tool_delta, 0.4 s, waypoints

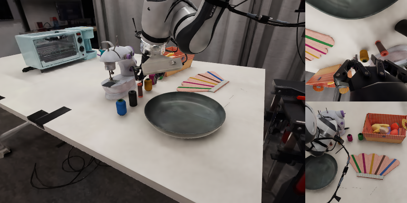R -26 280 671, -13 90 41, -95 1 -33, 57. Camera 320, -1 49 87, 100 3 0

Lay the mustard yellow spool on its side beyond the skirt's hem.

R497500501499500501499
